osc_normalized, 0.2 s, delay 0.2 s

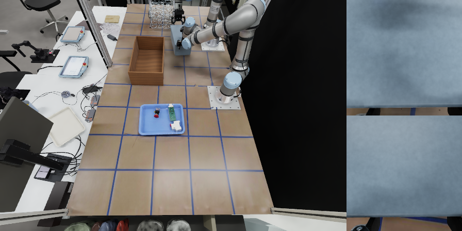R 374 -468 105, -5 32 -95, 99 14 0, 88. L 327 -132 103, 4 -31 -95, -99 -14 0, 88. Camera 468 1133 999, -4 -50 -86, -100 0 4

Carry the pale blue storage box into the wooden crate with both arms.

[0.035, 0.060, 0.162, 0.008, 0.001, -0.041, -1.00, 0.088, 0.067, 0.163, 0.000, 0.000, -0.041, -1.00]
